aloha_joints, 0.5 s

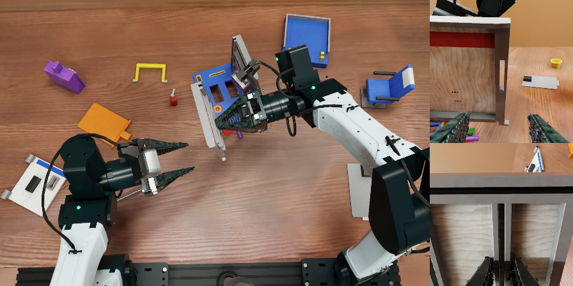R joints 20 102 69 -26 -78 23, 295 26 217, -22 96 -18, 16 -15 -98, 11. L joints 3 55 22 15 77 24, 218 96 239, 26 -96 -7, -96 -25 -11, 40. Camera 18 46 899, 33 -1 -95, -3 -100 0
[0.055, 0.963, 0.376, 0.257, 1.346, 0.424, 0.45, 0.347, 1.780, 1.196, -0.462, -1.360, 0.401, 0.12]

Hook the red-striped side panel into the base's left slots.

[-0.110, 1.028, 0.368, 0.447, 1.193, 0.307, 0.46, 0.347, 1.780, 1.196, -0.462, -1.360, 0.401, 0.00]
